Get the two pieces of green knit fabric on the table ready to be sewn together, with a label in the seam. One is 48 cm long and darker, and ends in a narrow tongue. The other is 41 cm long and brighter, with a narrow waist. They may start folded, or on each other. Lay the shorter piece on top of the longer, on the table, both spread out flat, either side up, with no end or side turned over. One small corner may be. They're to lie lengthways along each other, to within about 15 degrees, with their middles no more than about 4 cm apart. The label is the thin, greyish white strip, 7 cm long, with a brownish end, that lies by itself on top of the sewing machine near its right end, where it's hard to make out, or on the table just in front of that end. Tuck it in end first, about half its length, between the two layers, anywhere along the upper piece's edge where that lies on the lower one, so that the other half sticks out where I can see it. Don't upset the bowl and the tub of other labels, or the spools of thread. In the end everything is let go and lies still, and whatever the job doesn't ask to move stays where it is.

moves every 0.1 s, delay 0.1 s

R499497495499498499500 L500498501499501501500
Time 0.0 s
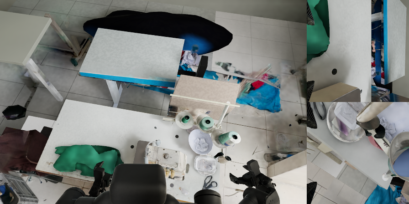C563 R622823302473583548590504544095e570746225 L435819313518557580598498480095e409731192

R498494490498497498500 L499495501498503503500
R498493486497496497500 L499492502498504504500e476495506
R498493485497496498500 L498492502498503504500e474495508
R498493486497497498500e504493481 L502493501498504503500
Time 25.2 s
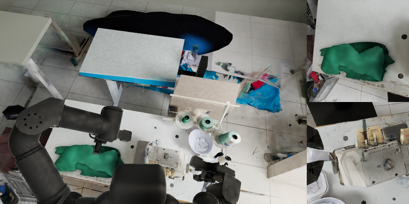C563 R553785291472595512540500591022e590723204 L423759326461592505492502400095e404643306

R493490514501497500500
R492490513
R494491510
R492493510
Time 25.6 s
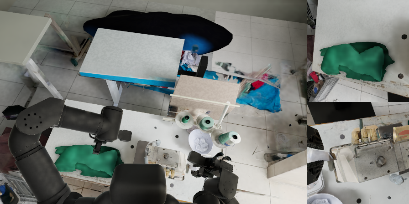C563 R551781295472595512538500592022e594725213 L423759326461592505492502400095e404643306

R491495510
R489495512e512499524
R490495512e512498526
R490493512
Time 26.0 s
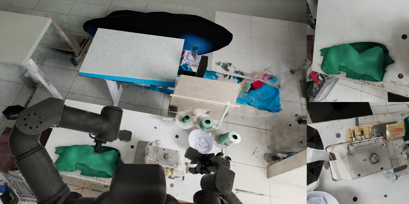C563 R548780299472595512539500592022e596726220 L423759326461592505492502400095e404643306

R489494512
R490494512
R492495511
R493496510
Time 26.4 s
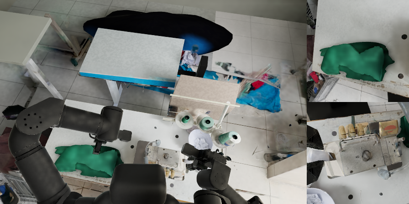C563 R544778303472595512538500592022e598726229 L423759326461592505492502400095e404643306

R493496509
R493496508
R494497507
R495497506
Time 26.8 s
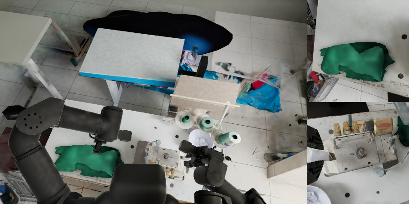C563 R541777306472595512538500592022e599727237 L423759326461592505492502400095e404643306

R495497505e504496513
R495497505e504496513
R496497506
R496498505
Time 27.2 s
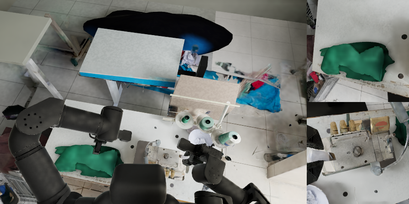C563 R539776308472595512538500592022e599726241 L423759326461592505492502400095e404643306

R497498504
R496498503
R496498503
R496498503
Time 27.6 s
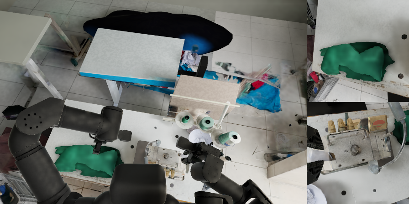C563 R538776310472595512538500592022e599727244 L423759326461592505492502400095e404643306

R497498503
R497499503
R496499503
R496498503e503496508
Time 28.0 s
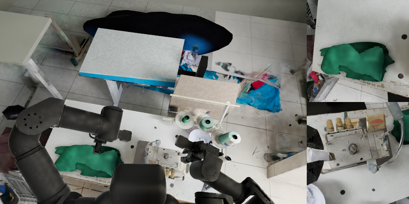C563 R537775311472595512538499592022e599726247 L423759326461592505492502400095e404643306

R496498503e503495508
R497497504
R498498502
hold
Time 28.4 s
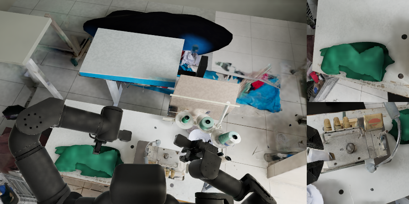C563 R536775312472595512538499592022e599726250 L423759326461592505492502400095e404643306

hold
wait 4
R499506501
R499512502
R498515500
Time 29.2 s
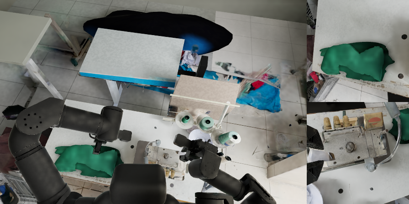C563 R536776313472595512537499593022e599726249 L423759326461592505492502400095e404643306

R498516500
R497516501
R498513500
R497512500
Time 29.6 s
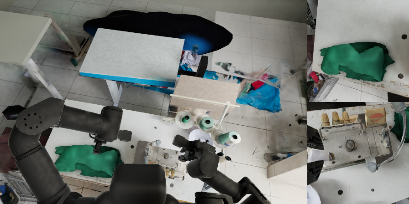C563 R535782314472595512537499593022e596729247 L423759326461592505492502400095e404643306

R496513501
R495513501
R495512500
R496511499
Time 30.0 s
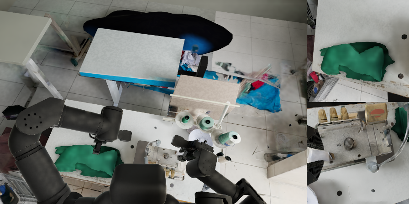C563 R534787315472595513538499593022e593732245 L423759326461592505492502400095e404643306

R495509499e491508495
R494508500e491509496
R493507500
R494506500
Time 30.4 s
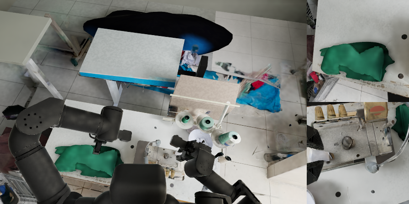C563 R532790315472595512538500593022e591735245 L423759326461592505492502400095e404643306

R495505501
R496503501
R497503501
R497503502
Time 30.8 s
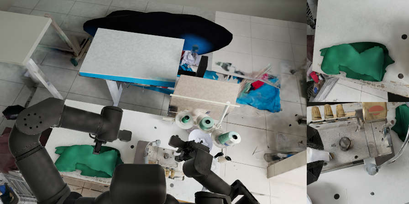C563 R531791315472595512538500593022e590736245 L423759326461592505492502400095e404643306

R496504501
R496504501
R496504501
R496503501e493506496
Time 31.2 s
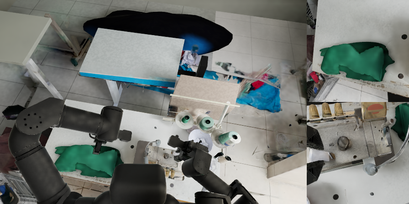C563 R530793316472595512538500593022e588737245 L423759326461592505492502400095e404643306

R496503501e492506496
R496504499
R499504499
R499504499
